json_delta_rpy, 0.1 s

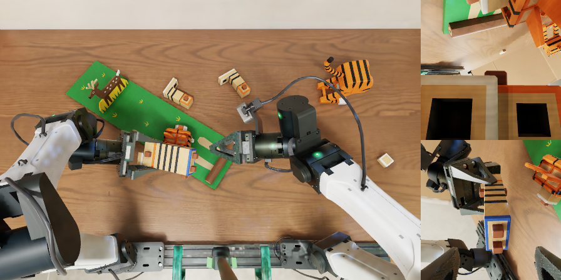R 242 8 214, 8 92 -38, 32 -38 -87, 59. L 243 162 155, 5 -90 -44, 91 -15 40, 63. Camera 65 33 784, 33 -1 -95, -1 -100 0

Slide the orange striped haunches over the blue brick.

{"right": {"position": {"x": 7.4, "y": -25.9, "z": 2.0}, "rotation": {"roll": 1.0, "pitch": 0.1, "yaw": -4.3}, "grip": 1.00}, "left": {"position": {"x": -0.1, "y": -0.4, "z": 0.2}, "grip": 0.25}}
